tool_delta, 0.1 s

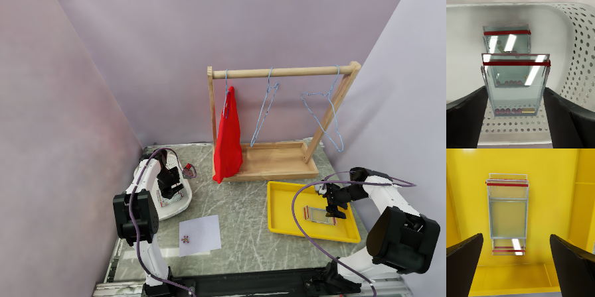R 426 787 342, -51 85 13, 16 -5 99, 85. L -287 798 430, 18 98 8, 40 0 -92, 66. Camera 893, -2 75 66, 100 3 0

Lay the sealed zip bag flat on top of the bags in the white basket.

R499490510505498505501 L495494516499495495488
